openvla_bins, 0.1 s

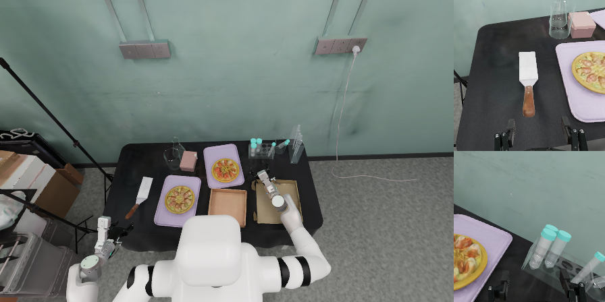R 176 88 1348, -35 -70 62, 86 -50 -8, 70. L -494 349 1135, 8 -40 91, 100 8 -5, 66. Camera 1272, -1 -57 -82

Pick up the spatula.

128 128 128 128 128 128 255 126 129 131 126 129 127 216
